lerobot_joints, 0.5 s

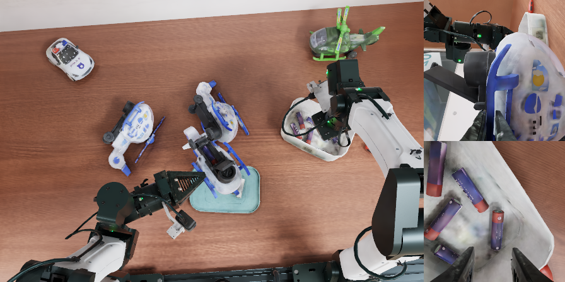R joints -2 102 67 -44 10 -22, 358 -288 79, 19 -19 -96, 32 -92 25, 28. L joints -14 78 5 67 55 93, 222 49 169, 35 -94 -5, -4 4 -100, 5. Camera 54 33 900, 32 -2 -95, -6 -100 0
{"right_j1.pos": -2.4, "right_j2.pos": 101.7, "right_j3.pos": 67.4, "right_j4.pos": -44.0, "right_j5.pos": 10.1, "right_j6.pos": -22.5, "right_grip.pos": 29, "left_j1.pos": -14.3, "left_j2.pos": 77.9, "left_j3.pos": 5.4, "left_j4.pos": 67.4, "left_j5.pos": 55.3, "left_j6.pos": 93.3, "left_grip.pos": 5}

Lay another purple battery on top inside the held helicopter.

{"right_j1.pos": -4.0, "right_j2.pos": 105.2, "right_j3.pos": 64.5, "right_j4.pos": -39.5, "right_j5.pos": 10.6, "right_j6.pos": -23.8, "right_grip.pos": 30, "left_j1.pos": -14.3, "left_j2.pos": 77.9, "left_j3.pos": 5.4, "left_j4.pos": 67.4, "left_j5.pos": 55.3, "left_j6.pos": 93.3, "left_grip.pos": 0}
